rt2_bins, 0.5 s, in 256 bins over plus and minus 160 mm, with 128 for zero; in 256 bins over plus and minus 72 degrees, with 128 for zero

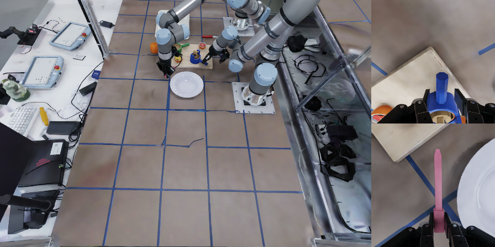R 567 244 52, -1 -1 -100, -82 58 0, 16. L 306 104 64, 35 -25 -90, 58 82 0, 41. Camera 462 1122 1000, -2 -48 -88, -100 -1 3

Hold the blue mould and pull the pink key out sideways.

0 131 129 110 129 128 128 244 127 129 132 128 128 128 124
